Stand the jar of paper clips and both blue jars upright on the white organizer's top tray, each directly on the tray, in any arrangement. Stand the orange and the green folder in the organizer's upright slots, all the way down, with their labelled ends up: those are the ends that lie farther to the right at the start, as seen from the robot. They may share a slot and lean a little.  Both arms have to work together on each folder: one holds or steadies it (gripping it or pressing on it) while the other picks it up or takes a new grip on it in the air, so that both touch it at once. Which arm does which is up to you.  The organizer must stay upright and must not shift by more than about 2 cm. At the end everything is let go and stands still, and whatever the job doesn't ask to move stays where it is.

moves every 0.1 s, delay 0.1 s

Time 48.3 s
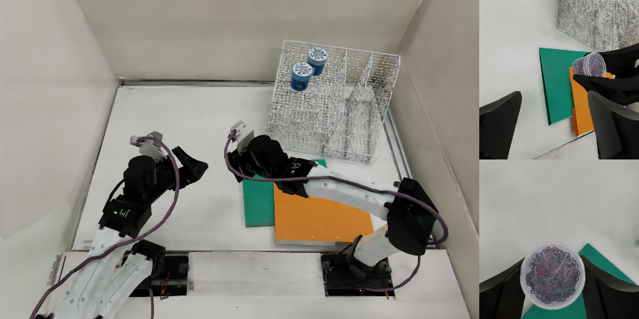C560 R493691364436547561569500573054 L468684351544541580573432495076

R535454526505512505490 L537518491494512490500
R531458523505510505490 L531515492495510492500
R532457523505511505490 L530515490494510492495
R533458522505510505490 L530512489494510491495
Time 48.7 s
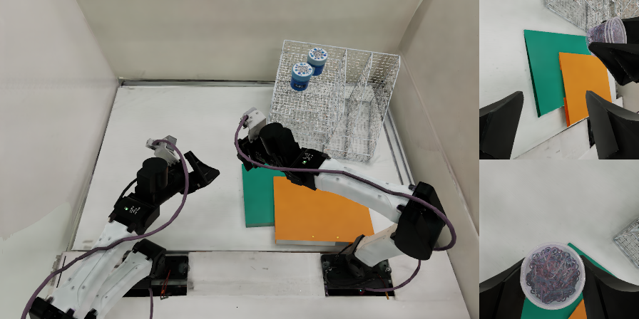C560 R502683371441545567575500566054 L478690348554543572567426494071

R537457524505511504490 L535515485493512490500
R533460521505510504490 L530514487494511492500
R533461521505510504490 L531513484494511492495
R534464521505510504490 L532510482494511491494
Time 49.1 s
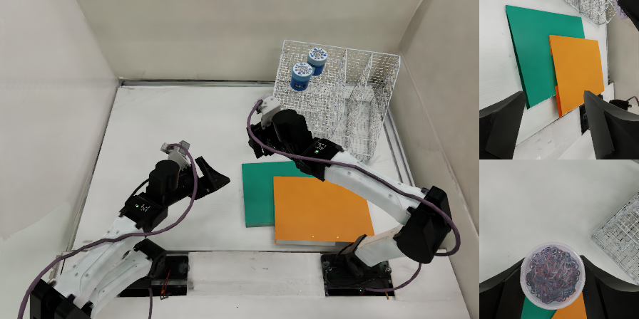C560 R510677377447545572581500559054 L486696345563545563562422494067

R540466525504511503490 L537512477493513490500
R533469521504509503490 L528508482494510491500
R532468520505509503490 L528506481494510491495
R531469520506509504490 L530504479494510490495
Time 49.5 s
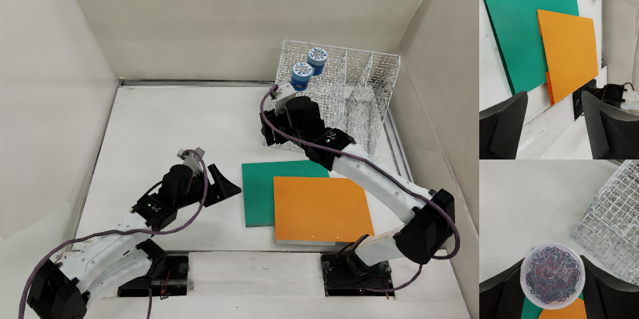C560 R522672385457546578587500549054 L495701339572546552556418495061

R537469524506510503490 L536506472493513489500
R530472520506508503490 L527505478494511491500
R531473521506509503490 L525505479494510491494
R530476522506508503490 L525504478494510490494
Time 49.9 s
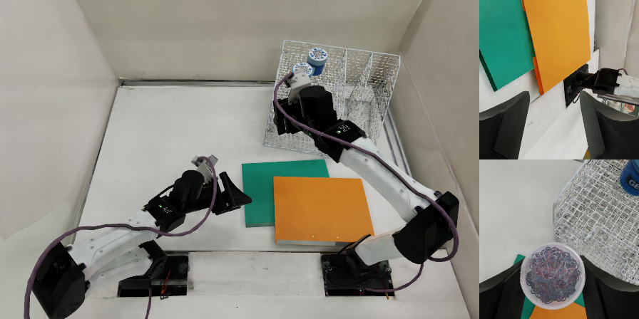C560 R530669391463545582591500541054 L503704333579545541551414496057

R536477526505510502490 L530509471493513490500
R531479524505509502490 L524507475494511491500
R529482526505509501490 L520504480495509491500
R528487527504509501490 L518502484496507490500
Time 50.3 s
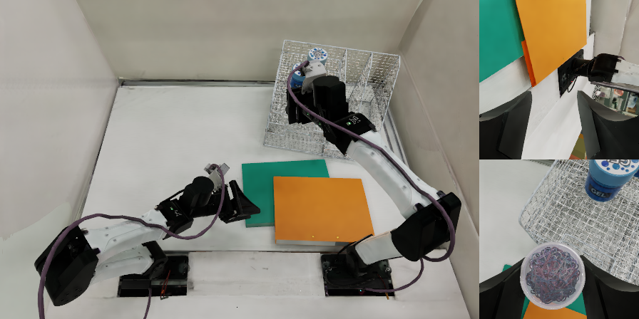C560 R540666398471543585595501532054 L510708326585544530546411499052

R533487532504512501490 L519506481496508490500
R532487529504511501490 L515507483496507492500
R530488530504512501490 L513504486497506492494
R529490532504513501490 L512500490498505491494
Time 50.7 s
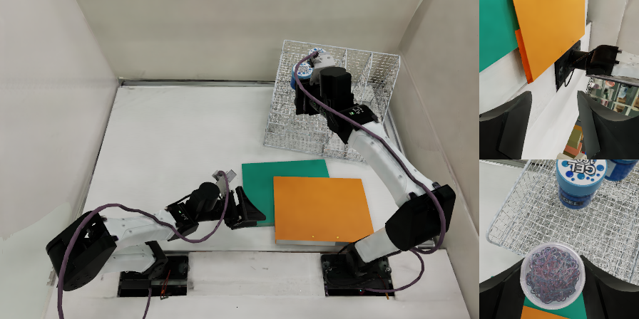C560 R547666406479544587597501523054 L515713322588541523542409502051

R532492539504515501490 L512503490498506491495
R530493534504514502490 L509504490498506492500
R525499531504513501490 L510503491498505492500
R518500527504511501490 L510501492499505492500
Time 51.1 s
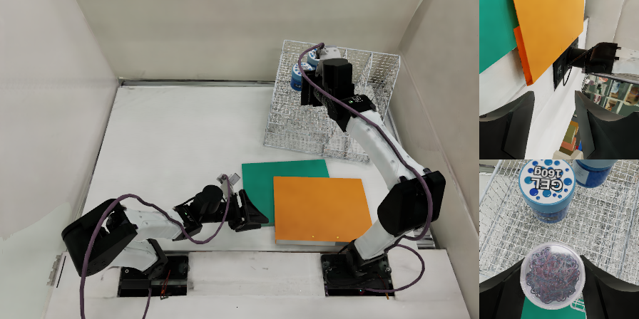C560 R555670416489547588599500512054 L518716321590538519538408505046

R514498527505510502490 L510502493499505492500
R512496526506509502490 L507502493499504493500
R512490521507508502490 L505498494500504494500
R510485515508506502490 L503498494500503495500
